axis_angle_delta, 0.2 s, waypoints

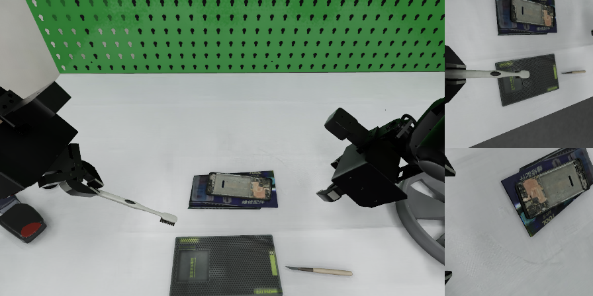R 520 -224 73, 26 39 -88, 83 -56 -1, 96. L 414 242 205, -11 -56 -82, -98 18 0, 10. Camera 131 26 580, 70 -2 -71, -2 -100 1

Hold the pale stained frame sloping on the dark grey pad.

right position: -1.1 -5.0 0.0; rotation: -0.04 0.08 -1.00 8.0; gripper: 9.6
left position: 0.0 -0.1 0.0; rotation: -0.95 0.19 -0.24 0.6; gripper: 0.3
